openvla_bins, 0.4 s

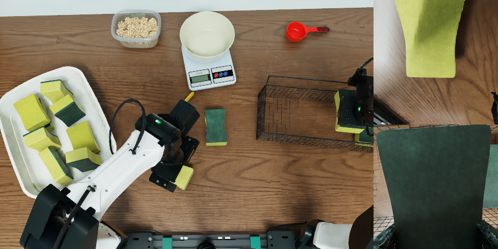R 418 -27 804, 13 3 99, 99 11 -13, 50. L -18 115 825, 19 42 89, 46 -83 30, 90. Camera 915, -4 -34 -94

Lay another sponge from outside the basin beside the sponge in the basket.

146 133 162 128 128 129 127 128 128 128 128 128 128 249
